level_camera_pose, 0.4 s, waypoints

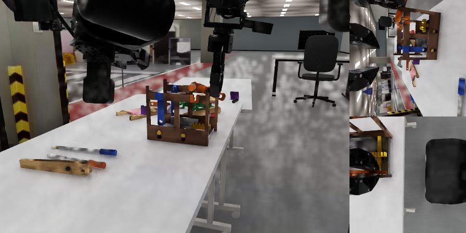R 117 151 818, -7 100 4, -31 2 -95, 6. L -103 63 716, 14 36 92, -99 -1 16, 37. Camera 318, 0 27 96, 100 0 0
R529538455493600504469502405006 L474516429514536592401499516037

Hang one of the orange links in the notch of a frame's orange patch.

R530540455494600504469502405000 L474516429514536592401499515037
